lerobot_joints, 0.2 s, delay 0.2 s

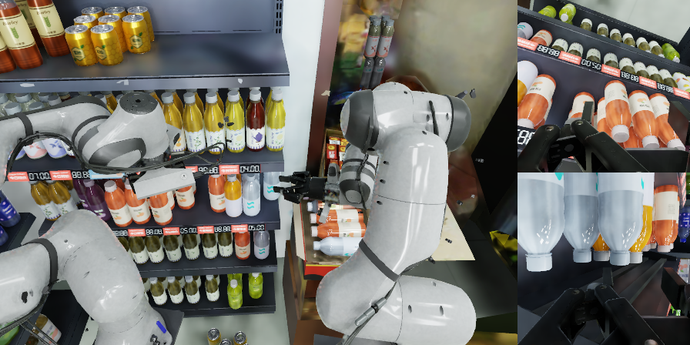R joints 1 35 1 -127 100 107 -162, 531 -24 192, 21 95 -21, -98 22 0, 53. L joints -40 -67 36 -172 50 112 -73, 299 278 341, 22 14 -97, -53 85 0, 74. Camera -314 -95 1022, 73 12 -68, 17 -99 0
{"right_j1.pos": 1.3, "right_j2.pos": 34.5, "right_j3.pos": 0.9, "right_j4.pos": -126.7, "right_j5.pos": 100.2, "right_j6.pos": 106.8, "right_j7.pos": -162.1, "right_grip.pos": 59, "left_j1.pos": -39.5, "left_j2.pos": -66.7, "left_j3.pos": 36.2, "left_j4.pos": -172.1, "left_j5.pos": 49.6, "left_j6.pos": 112.2, "left_j7.pos": -72.8, "left_grip.pos": 84}

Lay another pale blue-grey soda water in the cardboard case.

{"right_j1.pos": -0.1, "right_j2.pos": 39.6, "right_j3.pos": 2.2, "right_j4.pos": -122.4, "right_j5.pos": 100.8, "right_j6.pos": 102.2, "right_j7.pos": -163.3, "right_grip.pos": 59, "left_j1.pos": -39.5, "left_j2.pos": -66.7, "left_j3.pos": 36.2, "left_j4.pos": -172.1, "left_j5.pos": 49.6, "left_j6.pos": 112.2, "left_j7.pos": -72.8, "left_grip.pos": 84}
